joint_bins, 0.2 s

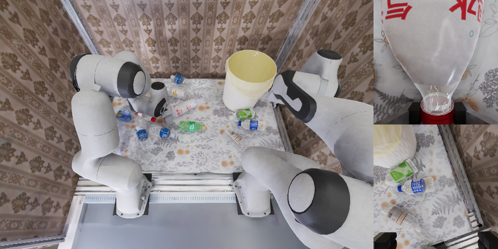R joints -16 -45 -8 -163 -8 117 47, 272 -431 309, -2 -1 -100, -34 -94 2, 78. L joints -17 26 -1 -143 2 169 90, 429 168 21, 0 0 -100, -90 -43 0, 29. Camera -169 6 952, 49 2 -87, 0 -100 -3

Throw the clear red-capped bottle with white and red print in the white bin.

128 128 128 128 128 128 128 255 132 111 122 123 123 120 128 80
